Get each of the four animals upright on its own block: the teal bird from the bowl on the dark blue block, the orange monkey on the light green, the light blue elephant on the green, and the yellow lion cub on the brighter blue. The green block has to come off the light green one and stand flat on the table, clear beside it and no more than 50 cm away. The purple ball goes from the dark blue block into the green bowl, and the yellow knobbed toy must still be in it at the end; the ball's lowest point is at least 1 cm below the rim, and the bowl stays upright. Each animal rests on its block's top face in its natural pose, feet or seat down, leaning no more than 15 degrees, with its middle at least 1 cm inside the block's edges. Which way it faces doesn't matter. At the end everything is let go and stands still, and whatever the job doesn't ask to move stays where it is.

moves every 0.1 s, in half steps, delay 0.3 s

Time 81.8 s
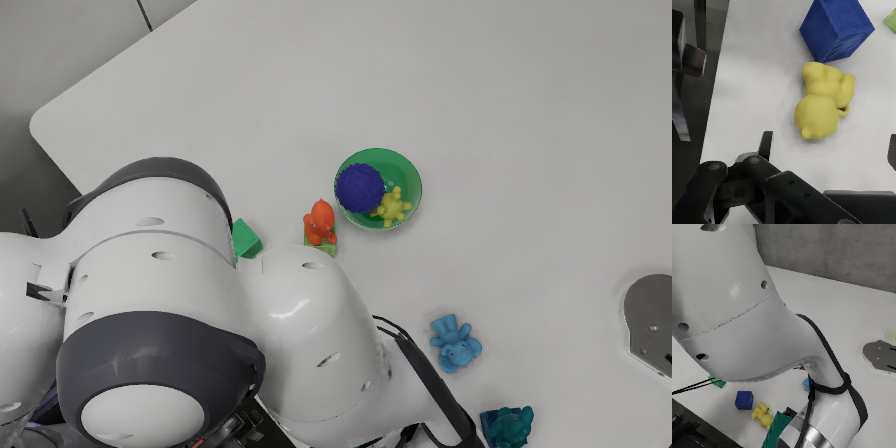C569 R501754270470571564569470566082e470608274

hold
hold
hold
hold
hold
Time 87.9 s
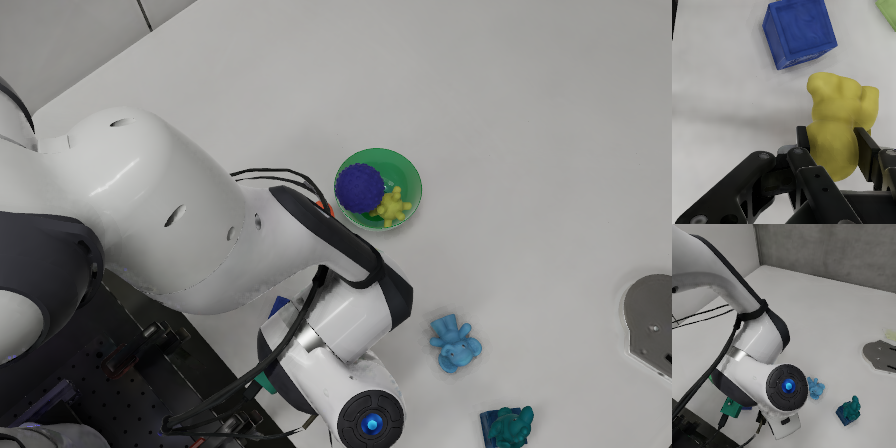C569 R502746290492593535563478574037e442589283

R509452562456506465490
R486454558455506463490
R469456549454506461490
R452466527454504459490
R446474510451504456490
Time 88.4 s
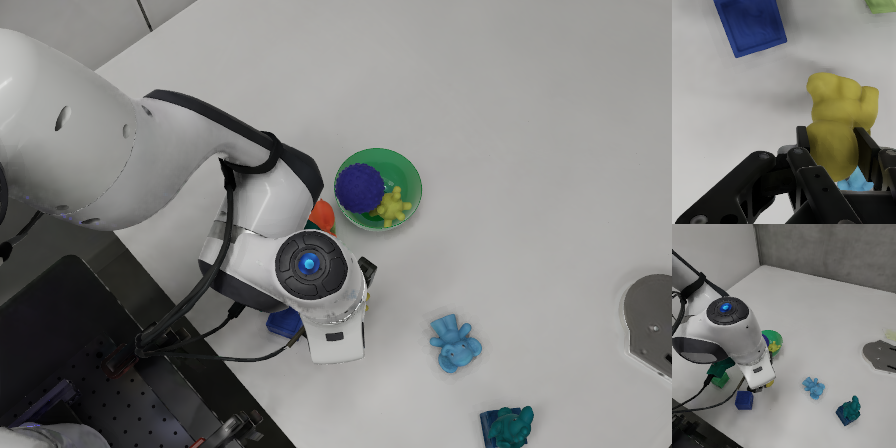C569 R505736302513599508561485578037e424587288

R448480491449504452490
R450480479448504448490
R457484475447504446490
R462484475448502444490
R474498481451500445490
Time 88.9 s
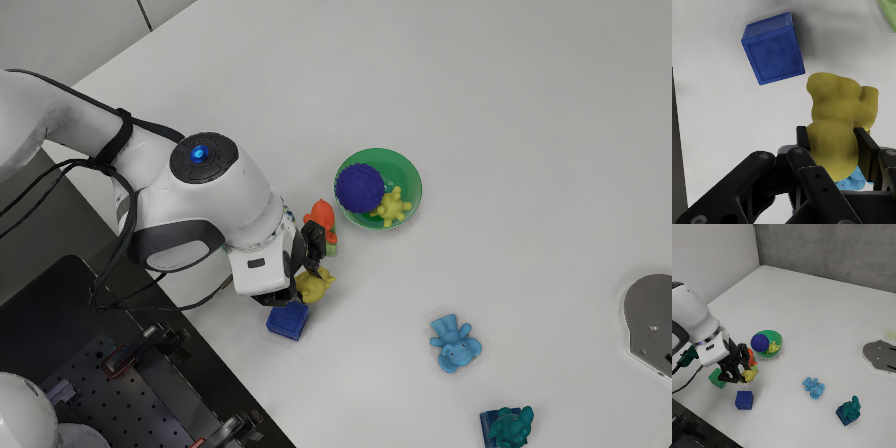C569 R490733307529594483561496579037e392594296

R488508489456500448490
R503512501468500456490
R517518513475500466490
R524520521484500474490
R523522524489500481490
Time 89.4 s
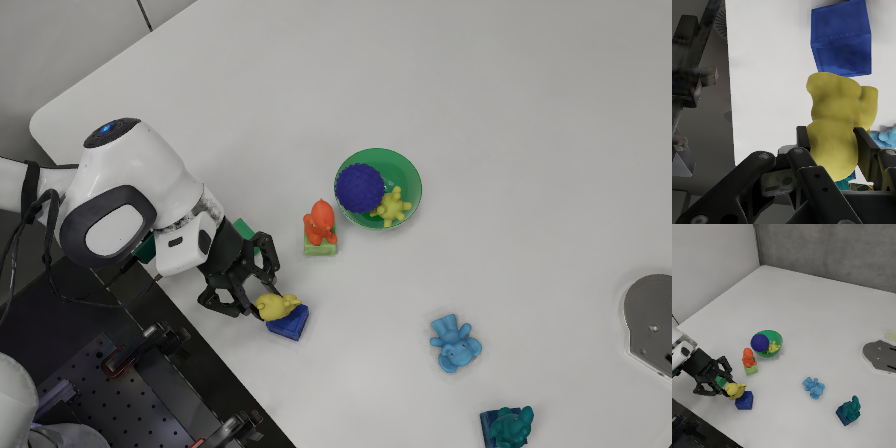C569 R477736301549575456562505578037e357618295

R519522525490500484490
R516522526493500487490
R513522525494500489490
R511522526495500491490
R511522524495500491490
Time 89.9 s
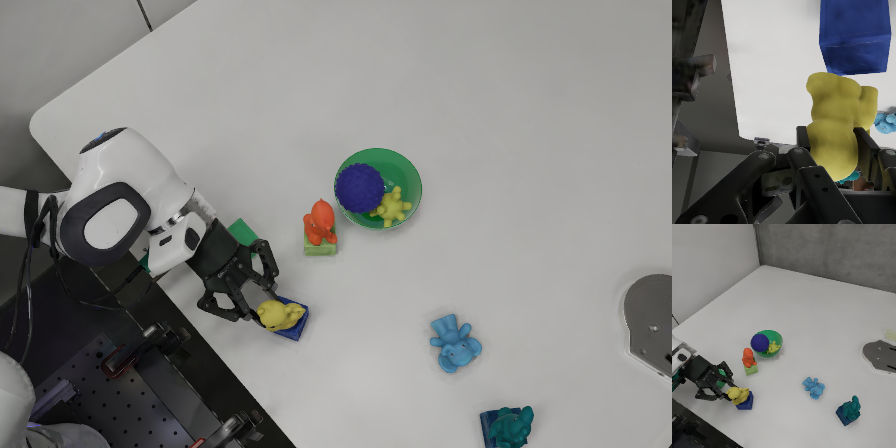C569 R478740299558564449563506578037e349634295

R511520524495500491490
R511516524497500492490
R511510524500498494490
R510506522
R508504523
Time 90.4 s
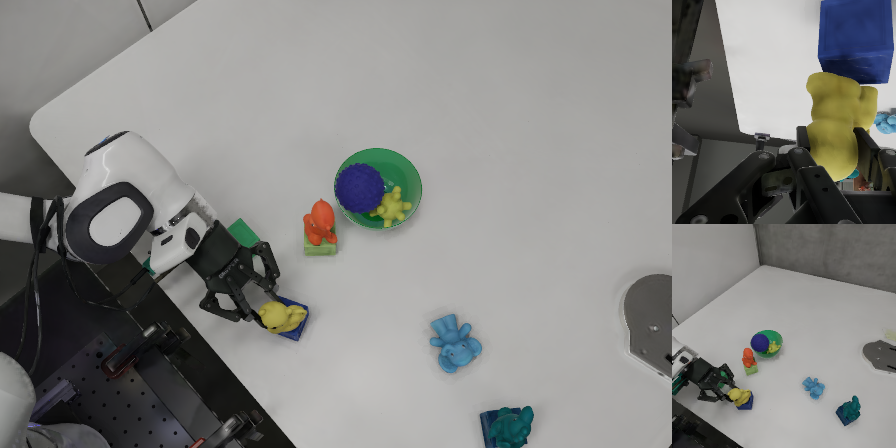C569 R478743300559560446563507577037e348639296

R506504523
R506504523
R507504521
R507502514
R505500507
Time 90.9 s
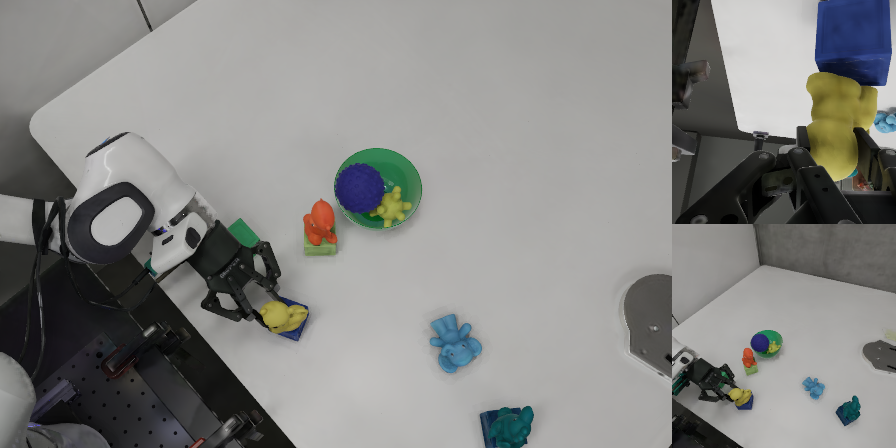C569 R479744300560559446563506578037e348641296

hold
hold
hold
hold
hold
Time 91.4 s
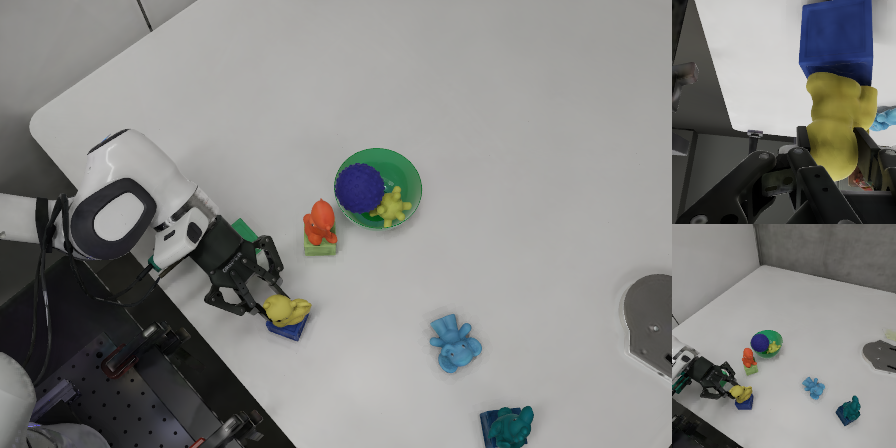C569 R480745302562558447562505578037e348644296

hold
hold
hold
R496500499499500503540
R496500499499500503540
R496500501499500503540
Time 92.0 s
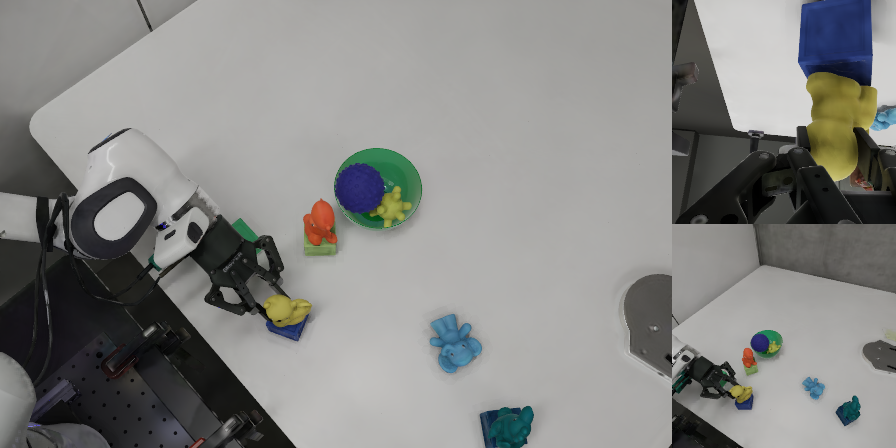C569 R480744302562558447563505578037e348644296

R496498501501500502540
R485488512501500502532
R473476520499500503522
R449454541503500503512
R431436556506502504500
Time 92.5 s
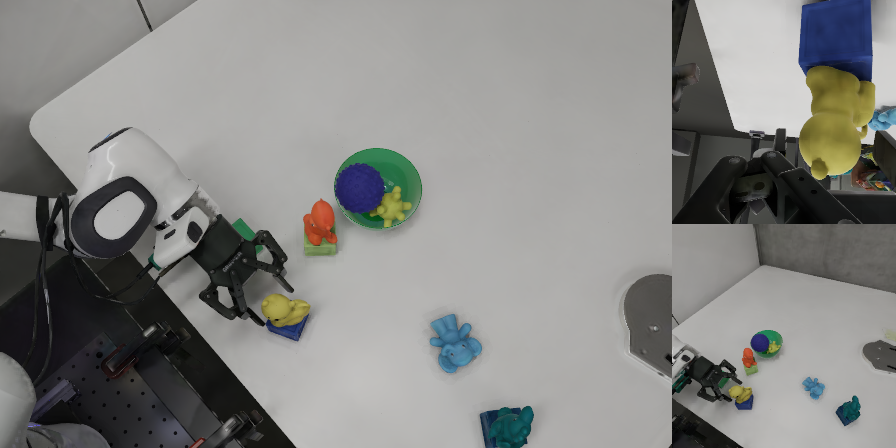C569 R480744303561558447563505577070e348643296

R445418555519506510500
R469406549531512515500
R516424516536516517500
R551448482534516520500
R566474466531514521500
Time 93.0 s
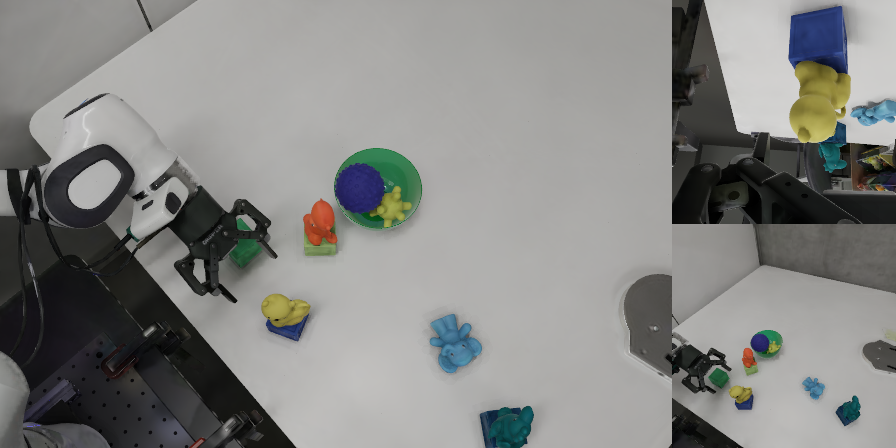C569 R472735312559563449564502577088e345638291

R580492463532512518500
R584500468534512518500
R580502474533510516500
R581506476534510518500
R579508478536510517500
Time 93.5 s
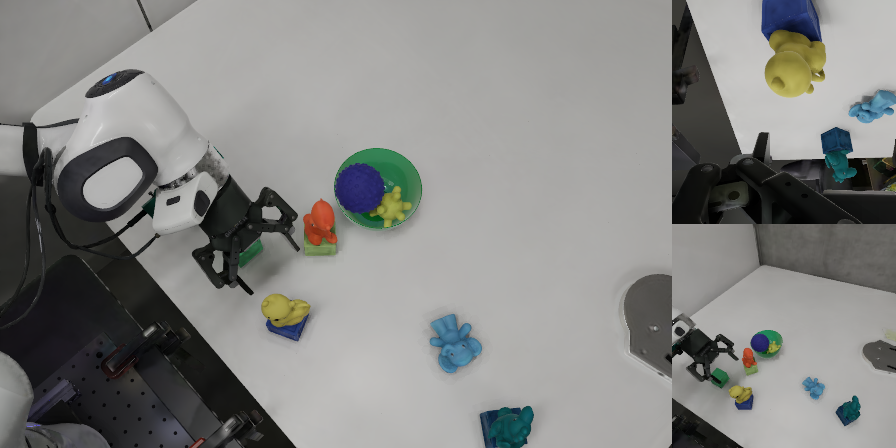C569 R482725310547577457572494569088e354623295

R576510482535508515500
R579512485536508517500
R579516489536508517500
R579518496535508515500
R583522496537508515500
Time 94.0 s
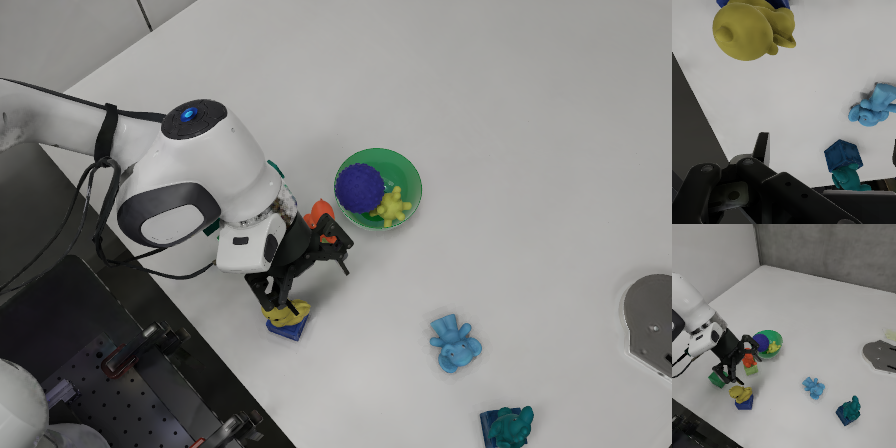C569 R499725302536588469579488560088e375612304

R586524497538508512500
R582524499536508511500
R584524498536508511500
R586526497536508511500
R582530499534508511500
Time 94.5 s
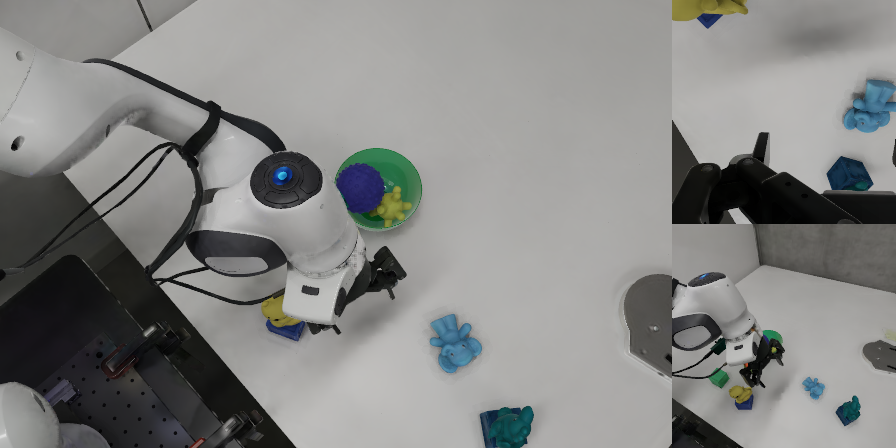C569 R514729296525596485585486550088e402601306

R580536497532508514500
R580542497532508514500
R575544497532508512500
R575554495530508513500
R572562494528508513500
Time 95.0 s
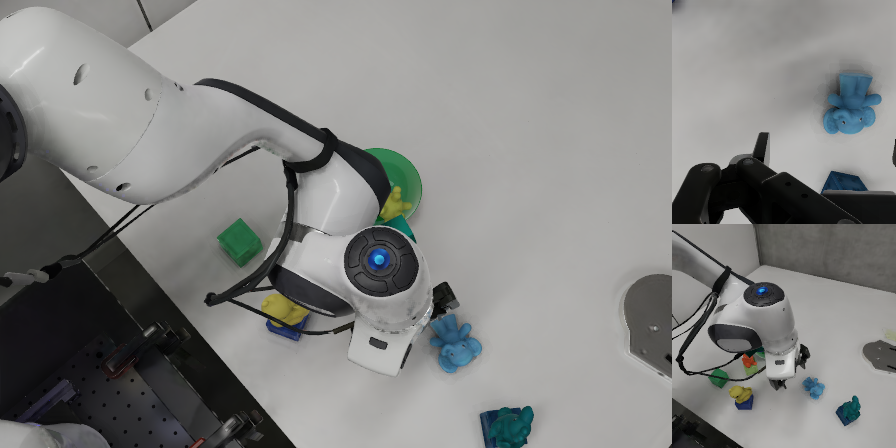C569 R531733292516599506591483539088e429599300

R568570493524508513500
R549566495517506511500
R532572506512504511500
R514572516510504509500
R505572521507502508500
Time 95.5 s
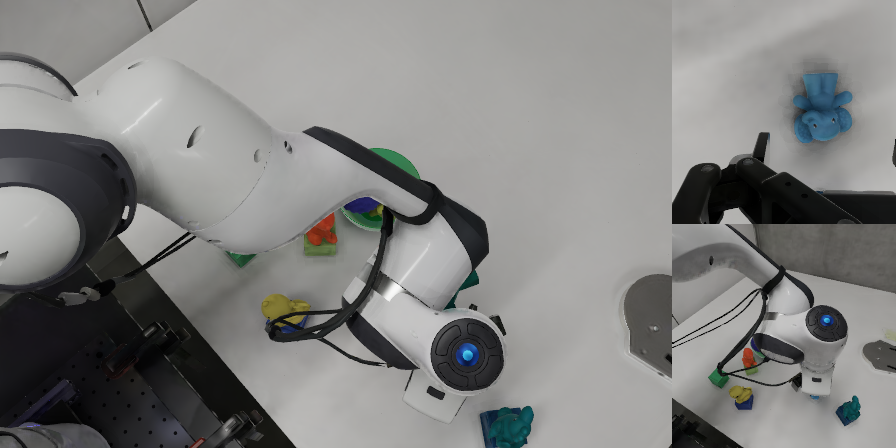C569 R545738289510596525594482528088e447603295

R502568516507502508500
R500562513505502509500
R501556508505502507500
R500552506505502507500
R496552508505502507500
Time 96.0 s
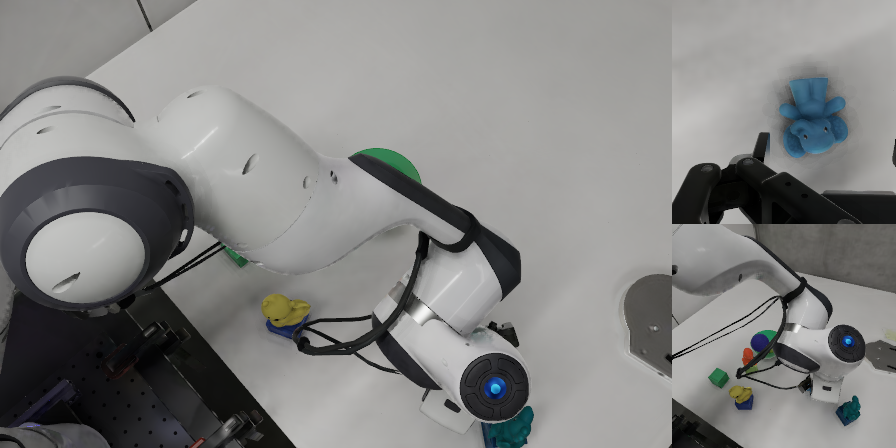C569 R548745291508595532596484525088e454608294

R496552508505502507500
R494548506504500505500
R491544505
R491538503
R489534504
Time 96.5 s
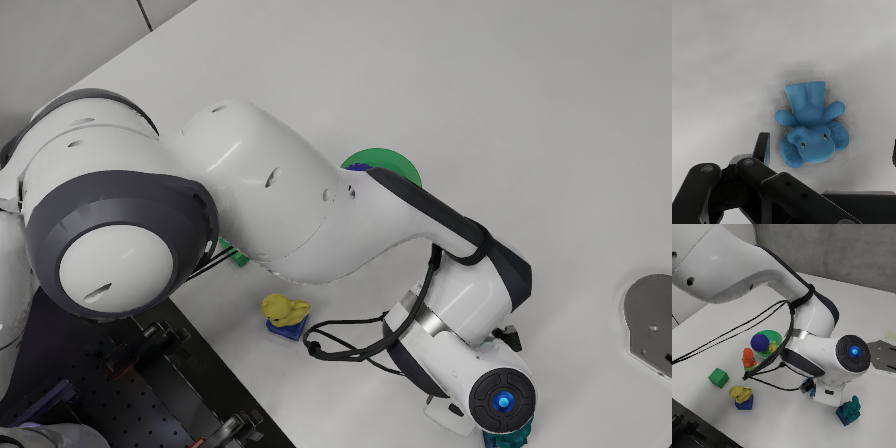C569 R550748292506593536596485522088e458611293

R487534505
R486534503
R489530500
R495522498
R499510498
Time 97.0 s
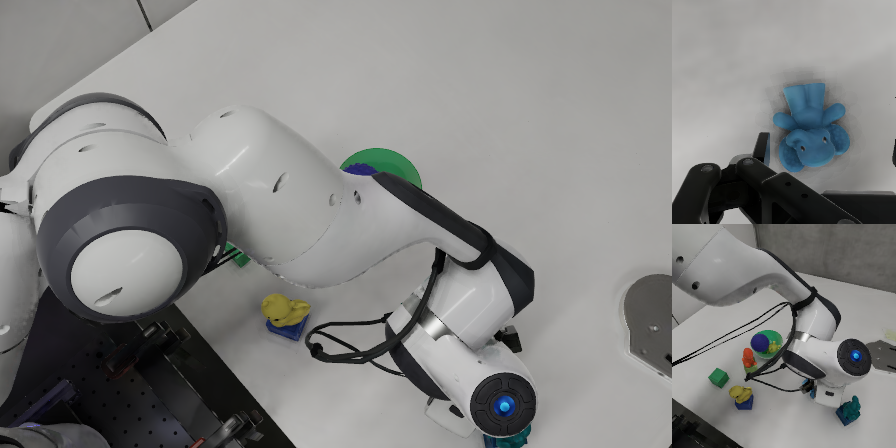C569 R549750293506593537596485522088e459613293

hold
R503496501
R501494502
R500494500
R498496501
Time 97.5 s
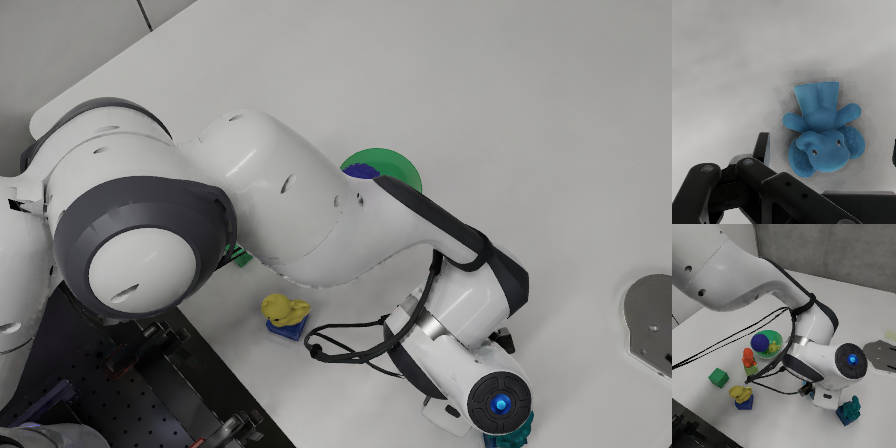C569 R548754292504593536597487523088e460615294

R498496501
R498496501
R498496501
R498496501
R498496501
R499522509
R502542516
R503558520
R508564516
R510564509
R513560506
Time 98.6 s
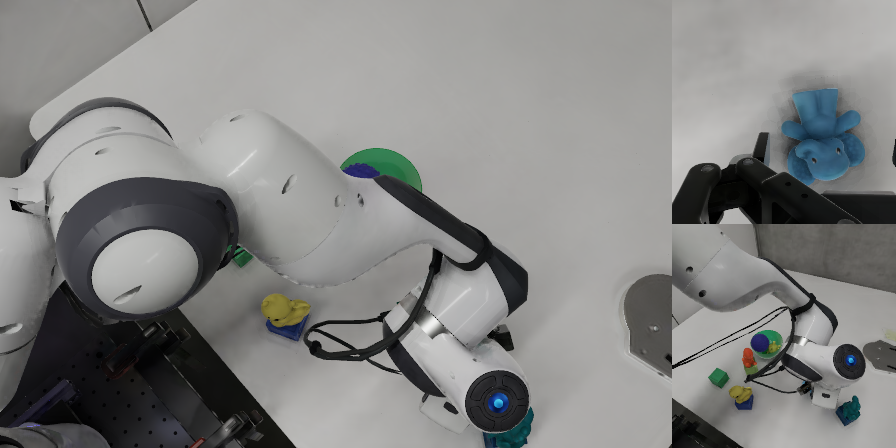C569 R548756295505593538597487522088e460616294

R512552504
R511546502
R511540502
R511538502
R511536500
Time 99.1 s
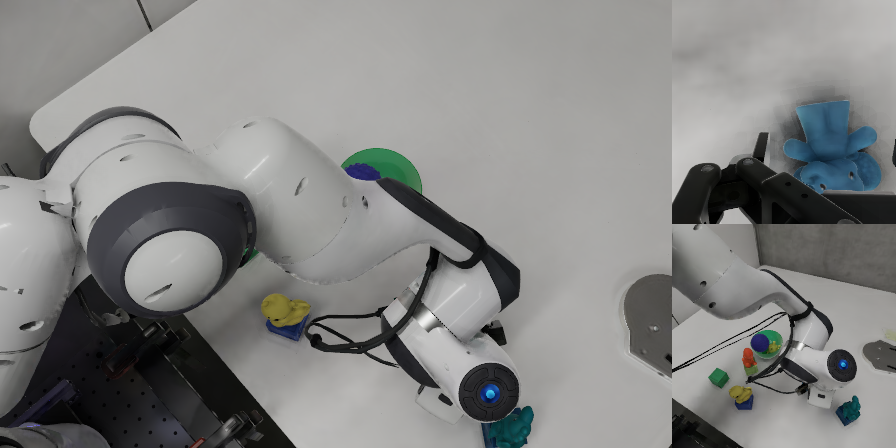C569 R548764298504593538597487521088e462622296

R511536500
R508532499
R508528497
R507522495
R507520495
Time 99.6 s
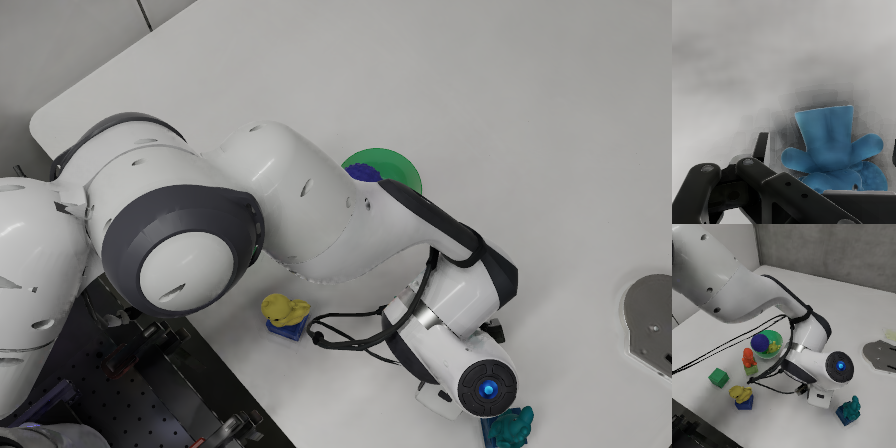C569 R548767299504593538597487521088e463624296

R506518494
R507516495
R503512497
R504508499
hold
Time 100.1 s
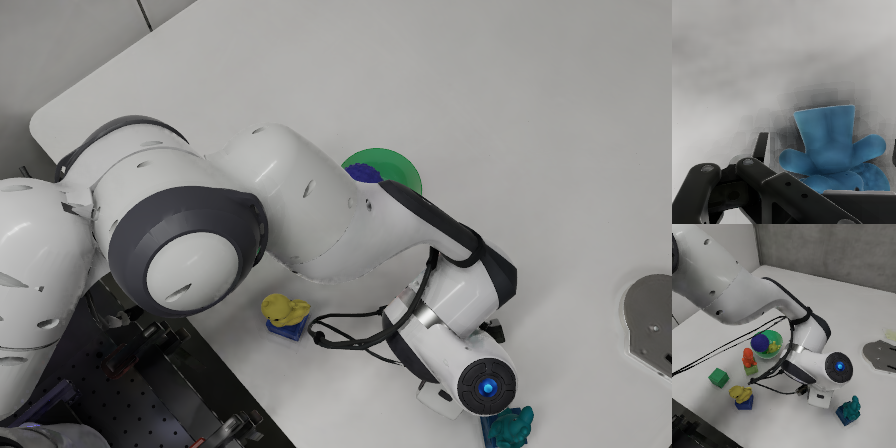C569 R549769299505593537597487522088e464626296

hold
hold
R498496501
R497496499
R497496499
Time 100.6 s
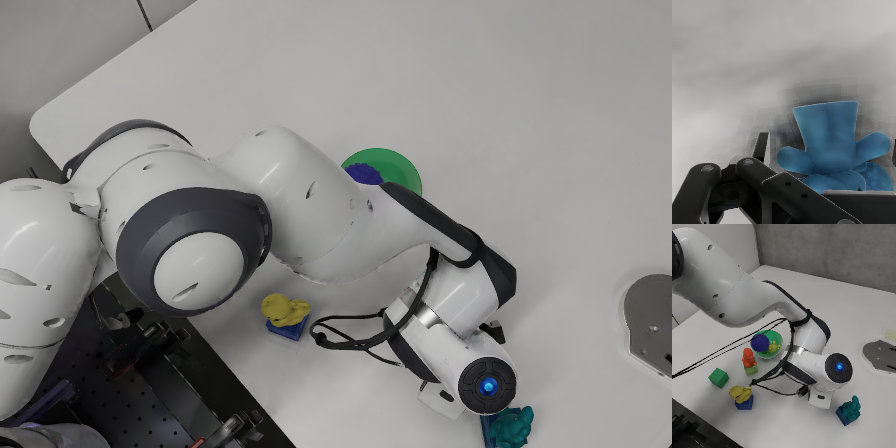C569 R550770299505593536597486522088e464628297

R497496499
R498496501
R498496501
R496496501
R496496501500500500460
R496496501500500500460
R496496501500500500460
R496496501500500500460
R496500501501500502460
R496500499501500502460
R497500499500500500460
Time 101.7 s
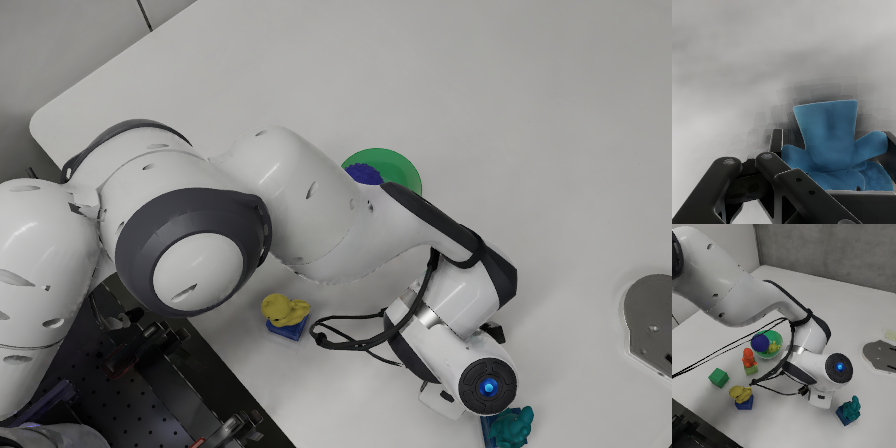C569 R550770299505593536597486522070e464627297

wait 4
R498476501
R498454501
R496412501491500499490
R492376501480500497490
R467354509466502493490
R442348522456506490490
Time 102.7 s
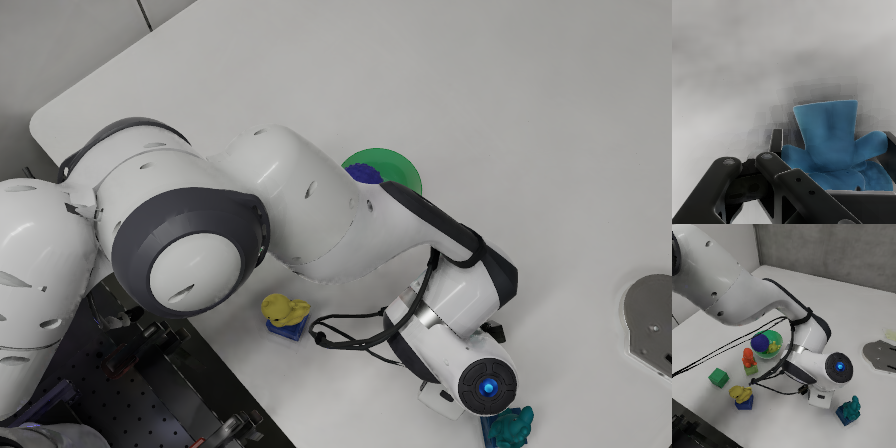C569 R550768299505593536596486522070e462625297

R408362534449506488490
R389376539447508487490
R377392537444508486490
R376402533443508484490
R393418527450508484490
